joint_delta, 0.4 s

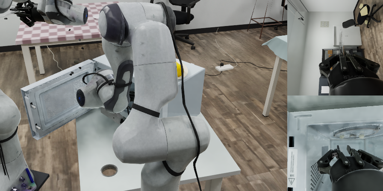R joints 29 28 13 -127 -101 112 151, 558 -31 109, 81 -45 -36, 49 87 1, 37. L joints -28 -5 25 -126 88 86 147, 497 525 478, -2 100 -1, 0 -1 -100, 9. Camera -612 -411 852, 82 25 -52, 30 -95 0

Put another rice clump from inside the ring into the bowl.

R501518496517498502497499 L500500500500500500500491
